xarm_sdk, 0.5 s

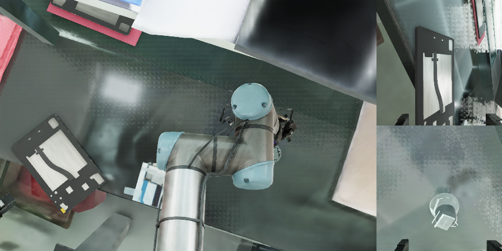R 533 -237 112, -19 -42 -89, 85 -52 6, 88. L 179 361 87, 74 -45 -50, 43 -26 87, 88. Camera 481 -28 1129, 4 2 -100, 34 -94 0
right.set_servo_cartesian([533.5, -237.2, 112.0, 176.2, 27.0, 57.2])
right.set_gripper_position(850)
left.set_servo_cartesian([178.8, 361.2, 87.2, 120.0, -0.2, 58.9])
left.set_gripper_position(850)

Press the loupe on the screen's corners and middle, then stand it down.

right.set_servo_cartesian([535.1, -243.4, 85.2, 180.0, 30.4, 62.2])
left.set_servo_cartesian([178.7, 360.9, 87.1, 120.0, -0.2, 58.9])
